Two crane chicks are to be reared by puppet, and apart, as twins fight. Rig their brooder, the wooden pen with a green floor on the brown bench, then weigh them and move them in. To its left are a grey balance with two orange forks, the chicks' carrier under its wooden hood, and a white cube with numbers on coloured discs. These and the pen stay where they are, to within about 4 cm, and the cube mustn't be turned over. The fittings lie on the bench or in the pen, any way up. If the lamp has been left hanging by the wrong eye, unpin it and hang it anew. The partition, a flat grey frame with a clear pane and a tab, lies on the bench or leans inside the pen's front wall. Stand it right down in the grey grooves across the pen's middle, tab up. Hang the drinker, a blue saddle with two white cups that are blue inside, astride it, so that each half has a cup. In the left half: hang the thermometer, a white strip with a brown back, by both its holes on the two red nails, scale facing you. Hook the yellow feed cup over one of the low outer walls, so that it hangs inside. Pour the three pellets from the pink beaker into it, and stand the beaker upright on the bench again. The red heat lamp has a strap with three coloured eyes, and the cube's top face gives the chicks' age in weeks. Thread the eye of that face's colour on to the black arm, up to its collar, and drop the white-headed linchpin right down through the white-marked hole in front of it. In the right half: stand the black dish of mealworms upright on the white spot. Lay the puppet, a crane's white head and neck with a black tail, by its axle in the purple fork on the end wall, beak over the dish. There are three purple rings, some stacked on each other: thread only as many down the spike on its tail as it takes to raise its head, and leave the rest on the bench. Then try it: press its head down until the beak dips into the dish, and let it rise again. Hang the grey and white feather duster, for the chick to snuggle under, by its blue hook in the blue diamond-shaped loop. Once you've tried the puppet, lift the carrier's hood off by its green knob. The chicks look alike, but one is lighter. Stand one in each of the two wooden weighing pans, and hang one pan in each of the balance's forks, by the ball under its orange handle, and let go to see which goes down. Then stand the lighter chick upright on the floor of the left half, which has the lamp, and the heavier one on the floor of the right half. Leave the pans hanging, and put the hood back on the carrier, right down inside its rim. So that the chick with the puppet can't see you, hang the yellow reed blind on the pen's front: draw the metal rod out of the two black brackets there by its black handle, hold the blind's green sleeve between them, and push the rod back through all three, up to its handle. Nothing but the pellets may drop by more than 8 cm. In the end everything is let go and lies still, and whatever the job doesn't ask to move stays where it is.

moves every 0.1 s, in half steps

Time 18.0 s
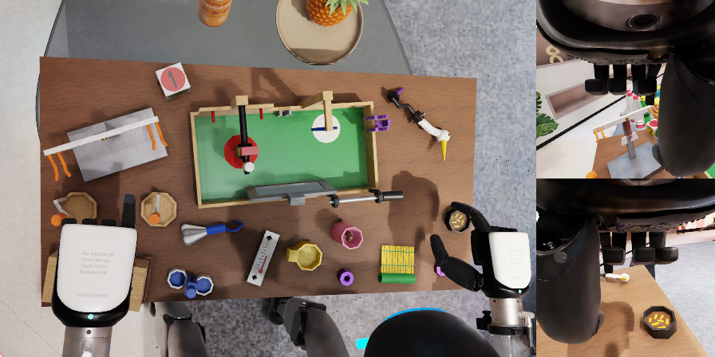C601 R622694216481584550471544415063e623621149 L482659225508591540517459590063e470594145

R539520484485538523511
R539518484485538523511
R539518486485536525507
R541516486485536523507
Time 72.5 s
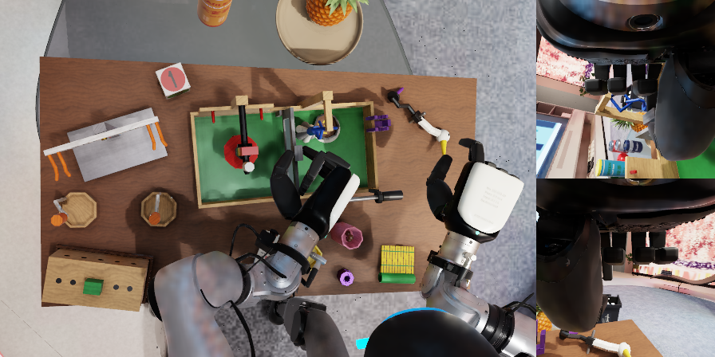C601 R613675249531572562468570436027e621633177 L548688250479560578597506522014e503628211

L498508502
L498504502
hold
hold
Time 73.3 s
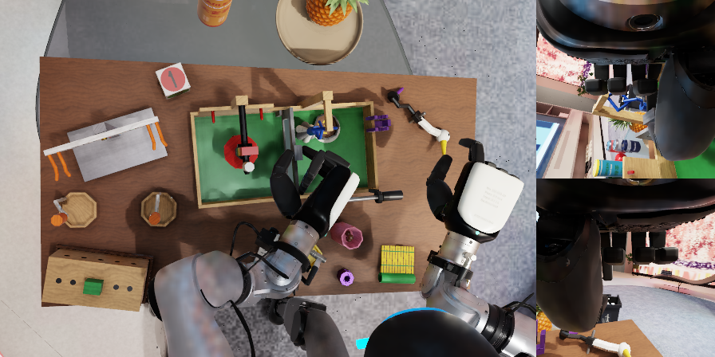C601 R613675249531572562468570436027e621633177 L548689250479560577597507522014e503628211

hold
L498508500
L498514500
L498516500500500498492
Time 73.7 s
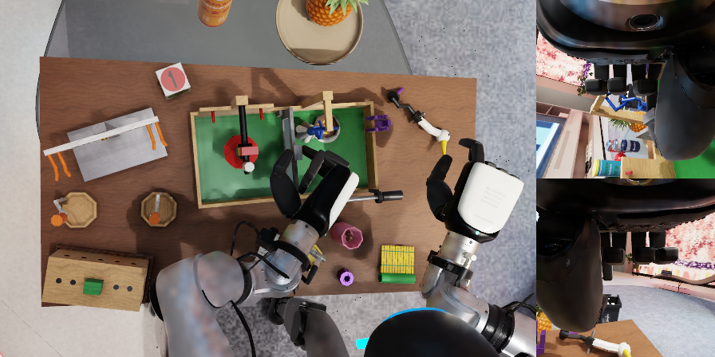C601 R613675249531572562468570436027e621633177 L548690250479560577597507522014e503629210

L498518500
L498518498
L498518500
L498512500500500498492
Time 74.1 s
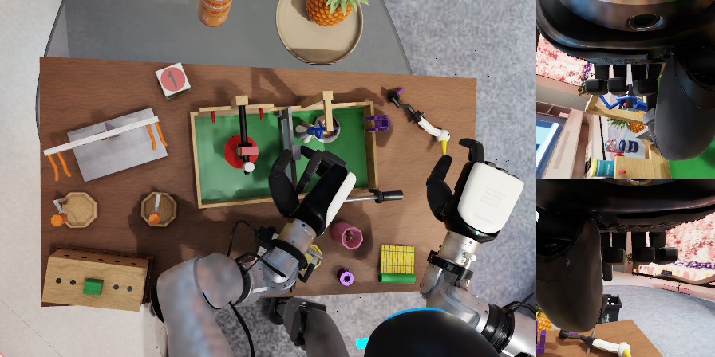C601 R613675249531572562468570436027e621633177 L548692250480560577597505522014e503631209

L498510496
L498510496
L498508494
L496508494
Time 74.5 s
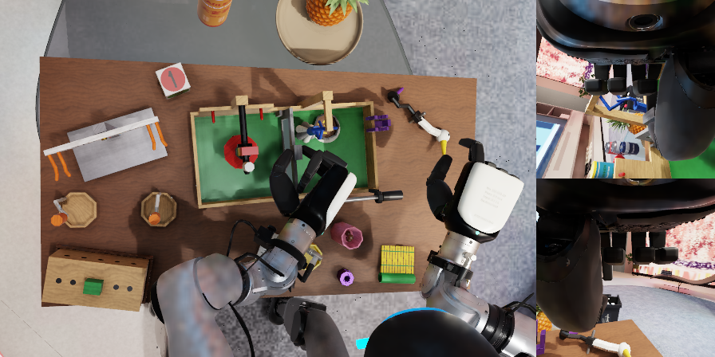C601 R613675249531572562468570436027e621633177 L549692250481560578598504521014e503631209

L496508494
L496508494
L496508496
L498508496
L496508494
L496508496
L496508496
L496508496
L496508496
L498504496500500500526
L500502498500500500526
L500502498500500500514
L506498498500502498505
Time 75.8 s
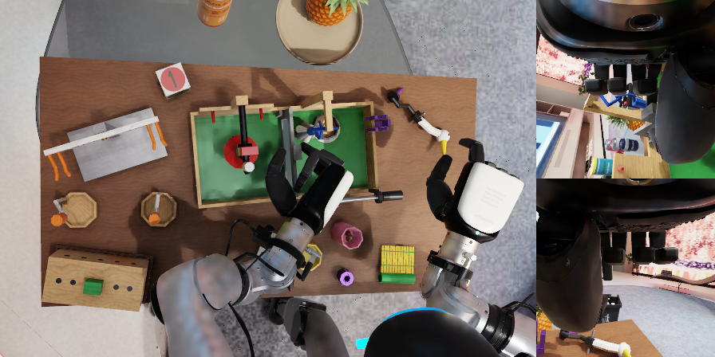C601 R613675249531572562468570436027e621633177 L547693250479560577597506522027e503631209

L512478493
L515460487
L521446479
L521446475
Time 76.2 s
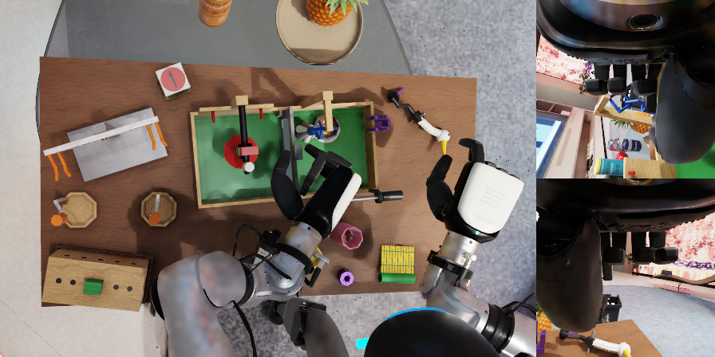C601 R613675249531572562468570436027e621633177 L549687249478560577597506523027e503627211

L516456463488510495500
L510464453476512491500
L505478442465514488500
L509488433459516486500
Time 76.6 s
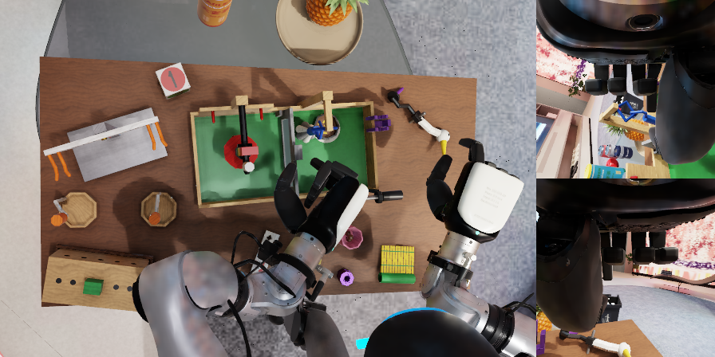C601 R613675249531572562468570436027e621633177 L549681242485571569598504518027e499619213

L511496433457518486500
L513502433455518488500
L513510435455516488500
L515510437455516488500
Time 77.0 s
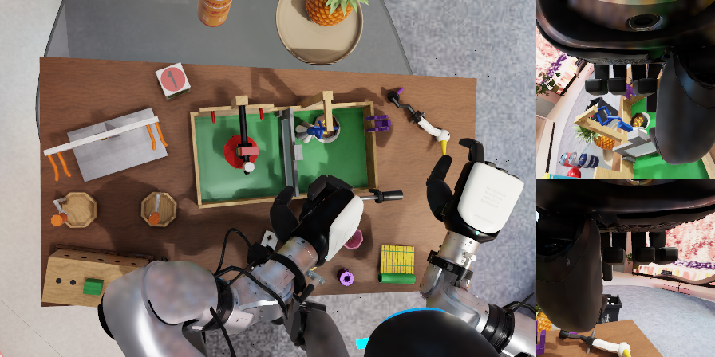C601 R613675249531572562468570436027e621633177 L549683232493587549600503508027e492611213

L515516439455516488507
L515518441455516488507
L513524441455516488511
L511524447457514490510
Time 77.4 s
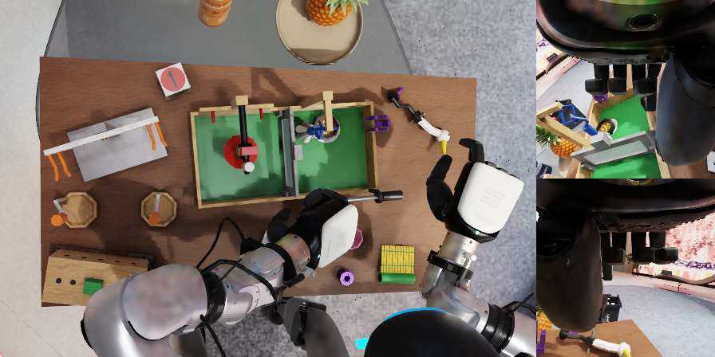C601 R613675249531572562468570436027e621633177 L549687222501597523600499499034e489607212

L509526447457512490507
L507526450457512490500
L507528448457512488500
L507530446455510488500
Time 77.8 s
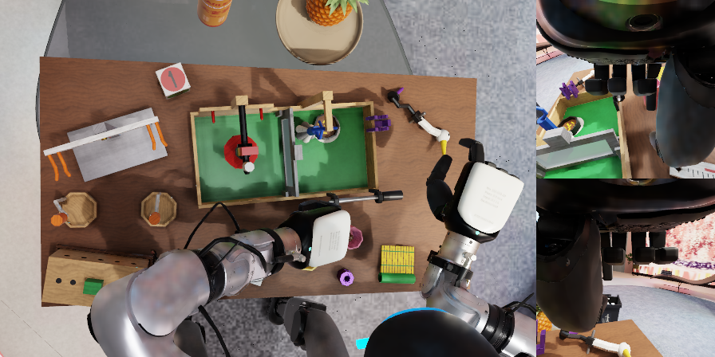C601 R613675249531572562468570436027e621633177 L550693213507600498599493492037e491608212

L503526450459508490500
L502520458465506490500
L498518464472504491500
L499510478482502495500
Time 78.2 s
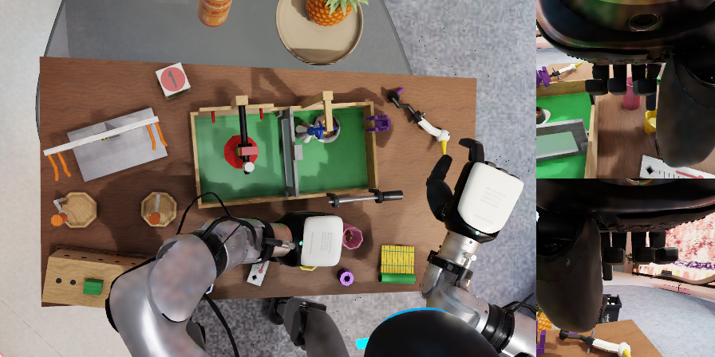C601 R613675249531572562468570436027e621633177 L550697206511597478599487489037e494612213

L503510486488500497500
L503512490492500498500
L505514488494498498500
L504512492e498518496
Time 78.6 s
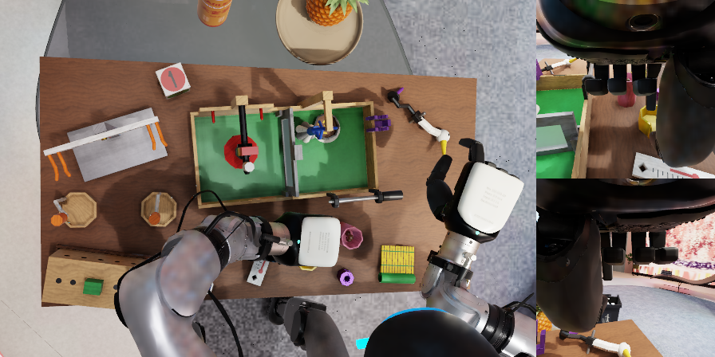C601 R613675249531572562468570436027e621633177 L550700204511596474598486490037e495615213

L504512492496498498500
L508510496
L506510498498502496500
L506504496
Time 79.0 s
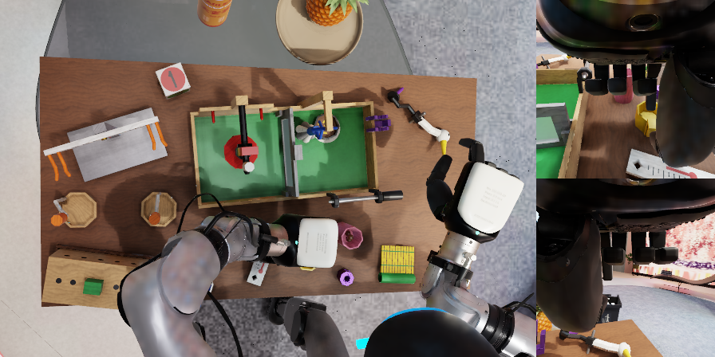C601 R613675249531572562468570436027e621633177 L550702202511595472598485490037e496618213

L506500500
L504498498
L504498498
L504498498
L504498498
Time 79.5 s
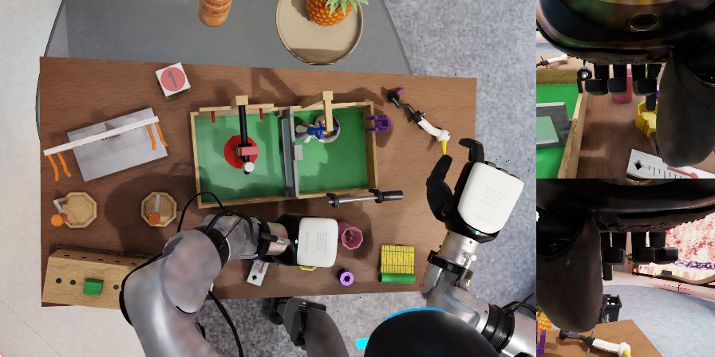C601 R613675249531572562468570436027e621633177 L550702202512595472598485490037e496618213

hold
hold
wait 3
L502508494
L503514490
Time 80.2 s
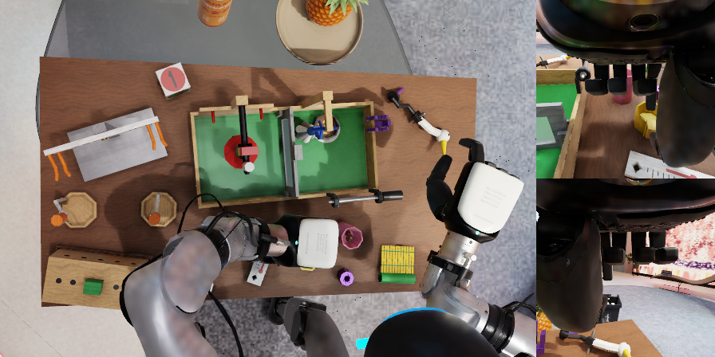C601 R613675249531572562468570436027e621633177 L551703201513595471598484490037e496619213

L503518488
L502512496
L500514500
L500514498
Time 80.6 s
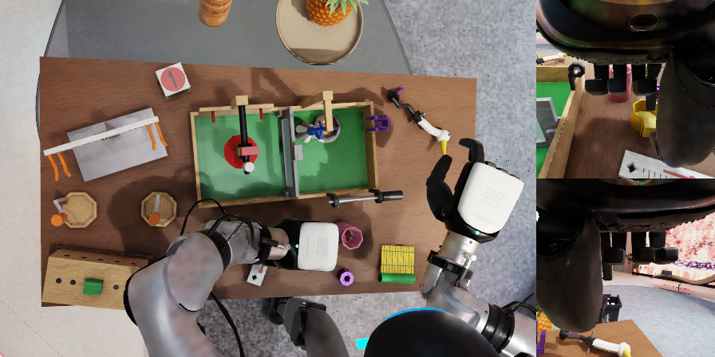C601 R613675249531572562468570436027e621633177 L552705200513595471598484490037e497621212

L500518496
L498518498
L498514500
L496508502
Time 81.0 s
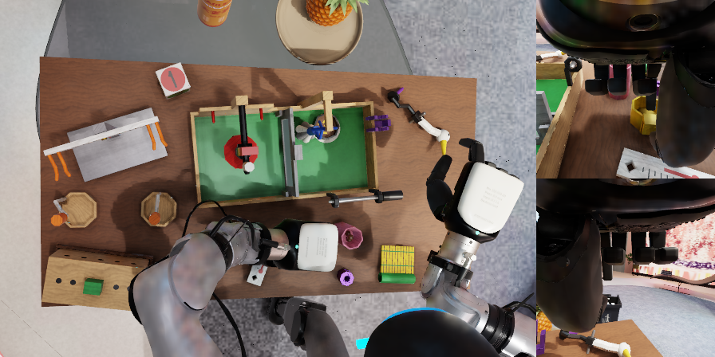C601 R613675249531572562468570436027e621633177 L552707199513595471598483490037e498623212

L494506500
L494504498500500502460
L496504498500500502460
L496502498500500502489
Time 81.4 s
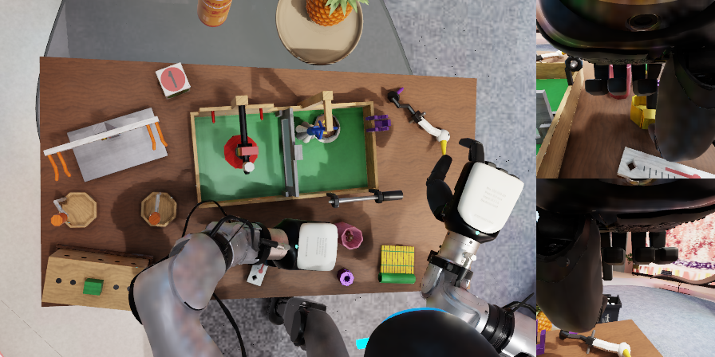C601 R613675249531572562468570436027e621633177 L552707200513595472598483491017e498623212

L496502498500500502489
L496502498500500502489
L496502500
L496502500
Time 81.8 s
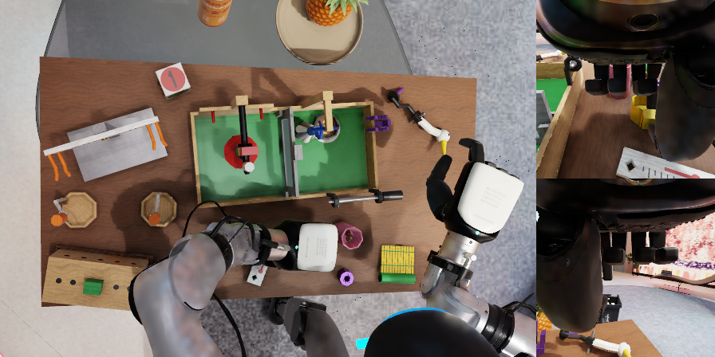C601 R613675249531572562468570436028e621633177 L552707199513595472598484491017e497622212

L496502500
L496502500
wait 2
L498478500
L498456502
L487438489494490500490
L481430479486480499490
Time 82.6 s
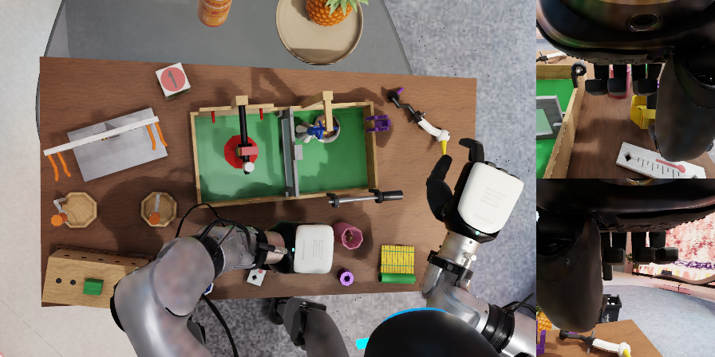C601 R613675249531572562468570436028e621633177 L547702199510595471599488494017e492617211

L471432475488468495490
L467438476490462493490
L467450480498460490490
L471456483503460490490
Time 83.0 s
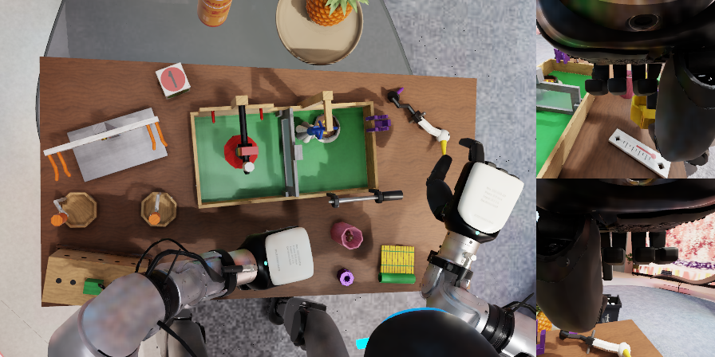C601 R613675249531572562468570436028e621633177 L538692197517594471597488520017e479609204

L478462493509462488490
L480468499513462487490
L484474505515464487490
L483476511517464487490
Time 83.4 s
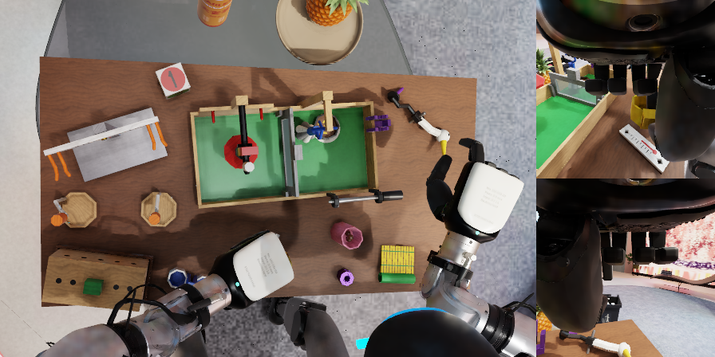C601 R613675249531572562468570436028e621633177 L532688198527595484588482543017e472605195

L487478515519464487490
L485480517519462487490
L487482521519462489490
L485484527519460489490
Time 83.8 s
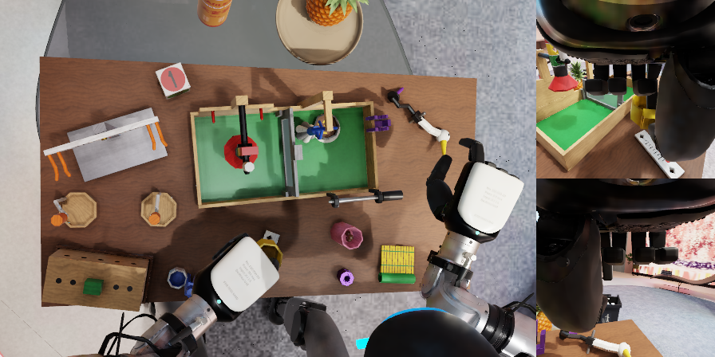C601 R613675249531572562468570436028e621633177 L529686200534594500575472560017e470607190

L487488529517458489490
L488490531515458489490
L490488537515458487490e495542480
L490490537513458487490e497544478
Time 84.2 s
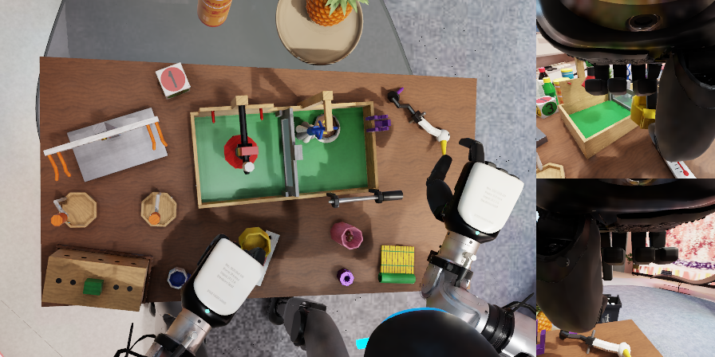C601 R613675249531572562468570436028e621633177 L526687204537592516555465576017e469614188

L496492544513458487490
L499492550511458487490
L498496546505456488490
L496500546501456488490
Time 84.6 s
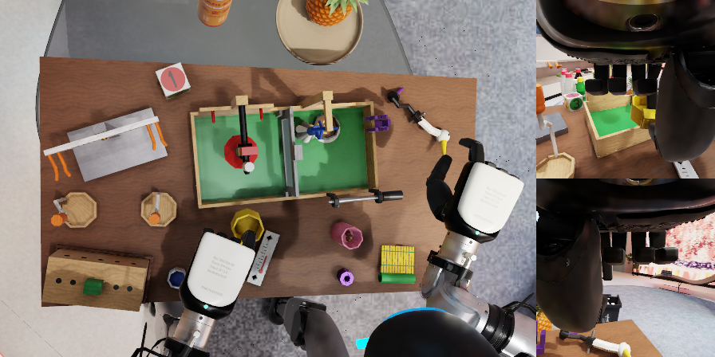C601 R613675249531572562468570436028e621633177 L525687212537589528531460586017e470622185

L503502550497456488490
L505504554494458490490
L507506554490462495490
L507508550486466497490e524544495
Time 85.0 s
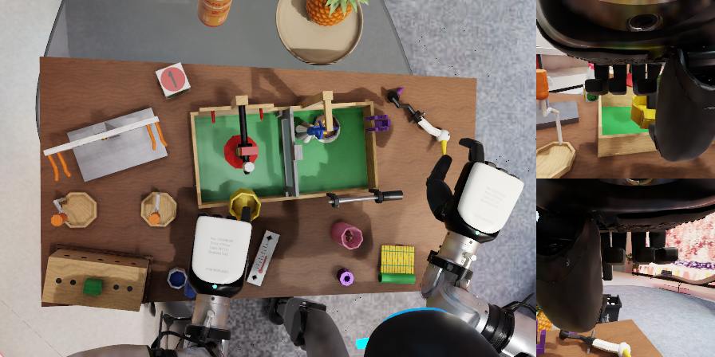C601 R613675249531572562468570436028e621633177 L526690220533589530507466594017e474630185

L508512544482470499490
L510506546484474501490
L504502534490482502490
L499502528490486504490
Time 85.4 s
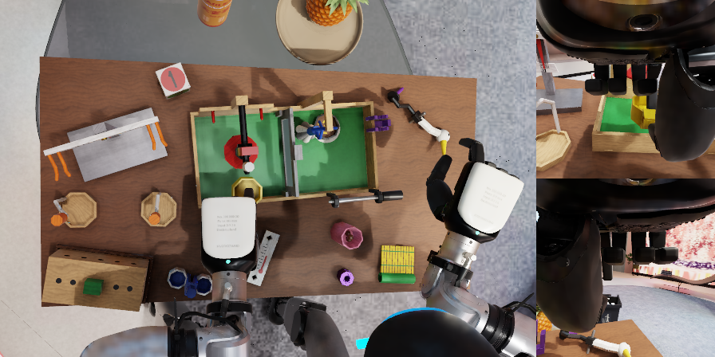C601 R613675249531572562468570436028e621633177 L528692225529593524494477597017e479637186

L501502528490488504490
L509502528490488504490
L503502520496492504490
L499504512498494502490e513500515
